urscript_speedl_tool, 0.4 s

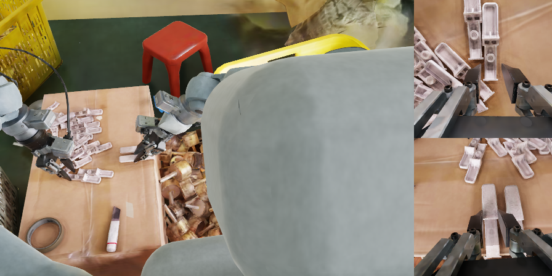R -204 821 590, -67 73 -13, -19 0 98, 21. L -381 827 534, 26 97 -3, -14 0 -99, 27. Camera 845, 0 78 63, 100 0 0

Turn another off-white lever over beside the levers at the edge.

speedl(in_tool([-0.006, 0.000, 0.003, 0.00, -0.01, 0.00]), a=5) # right
rq_move(165) # right
speedl(in_tool([-0.001, 0.000, 0.010, 0.00, 0.00, 0.01]), a=5) # left
rq_move(255) # left
